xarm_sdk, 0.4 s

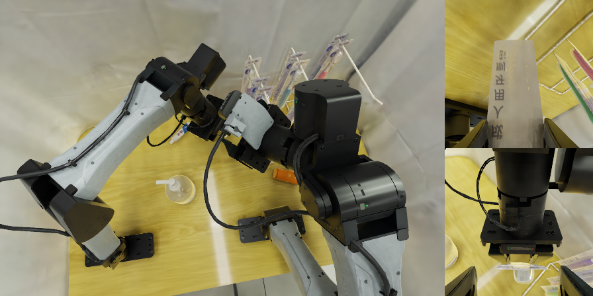R 203 -132 344, 61 53 -59, 76 -61 24, 60. L 263 -117 196, -10 -42 -90, 75 -63 21, 40. Camera 39 -88 723, 32 -4 -95, -14 -99 -1
right.set_servo_cartesian([203.1, -131.6, 343.9, 158.2, -50.7, 68.7])
right.set_gripper_position(522)
left.set_servo_cartesian([263.0, -117.3, 196.1, 166.9, 22.2, 45.2])
left.set_gripper_position(343)

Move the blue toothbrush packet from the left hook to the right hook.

right.set_servo_cartesian([210.9, -128.4, 337.0, 159.9, -50.4, 66.3])
right.set_gripper_position(533)
left.set_servo_cartesian([263.0, -117.5, 195.8, 166.9, 22.1, 45.1])
left.set_gripper_position(319)
